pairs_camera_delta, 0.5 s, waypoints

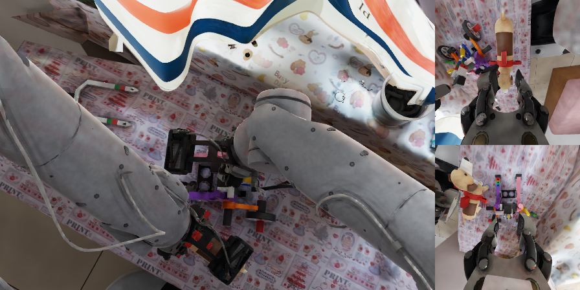R 12 32 848, -29 20 93, 10 -97 24, 39. L -48 165 838, 19 33 92, -60 79 -16, 33. Camera 1030, 0 -23 -97

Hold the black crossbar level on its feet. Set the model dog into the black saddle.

R: position x=+0 y=+0 z=+0 | L: position x=+13 y=+4 z=+14 rotation rx=+0.2 ry=-0.8 rz=+0.0 grip=-1
